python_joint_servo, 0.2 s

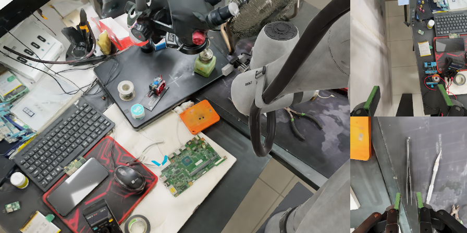R joints 2 -2 -36 -161 -5 157 -25, 300 -505 51, -5 1 -100, -6 -100 -1, 29. L joints -4 -62 -9 -160 -2 126 -7, 347 236 387, 47 3 -88, 0 -100 -3, 91. Camera 136 -3 958, 31 -32 -89, -72 -70 0
right.servo_j([0.030, -0.027, -0.626, -2.809, -0.080, 2.734, -0.429])
right.gripper.move(0.029)
left.servo_j([-0.071, -1.089, -0.164, -2.792, -0.042, 2.192, -0.124])
left.gripper.move(0.091)

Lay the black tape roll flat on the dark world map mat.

right.servo_j([0.058, -0.078, -0.587, -2.863, -0.108, 2.755, -0.404])
right.gripper.move(0.037)
